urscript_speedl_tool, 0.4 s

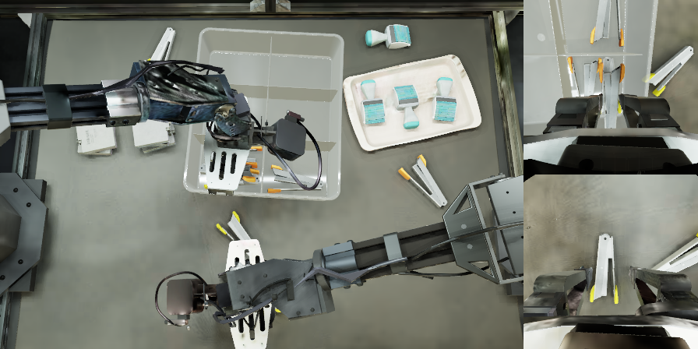R -22 829 23, 1 100 1, -7 -1 100, 45. L -65 793 224, 2 99 -15, -7 -15 -99, 19. Camera 850, -1 97 26, 100 1 0

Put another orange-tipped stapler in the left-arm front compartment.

speedl(in_tool([0.001, -0.002, 0.014, 0.00, 0.00, 0.00]), a=5) # right
rq_move(77) # right
speedl(in_tool([0.000, -0.001, 0.009, 0.00, 0.00, -0.01]), a=5) # left
rq_move(255) # left
